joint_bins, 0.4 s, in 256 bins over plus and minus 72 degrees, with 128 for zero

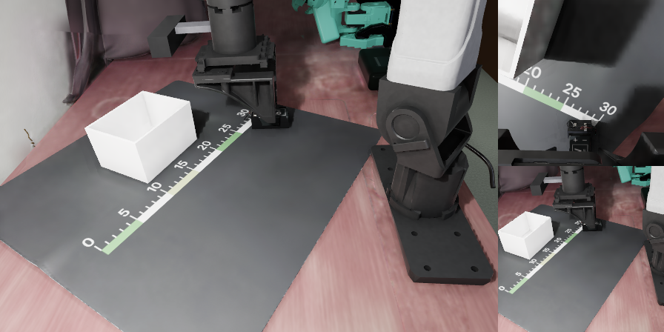R joints -39 94 57 -54 0 -38, 164 -167 34, -1 1 -100, -2 -100 -1, 51. Camera 146 292 294, 10 -77 -62, -99 -7 -7

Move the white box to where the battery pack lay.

129 129 148 111 128 186 172
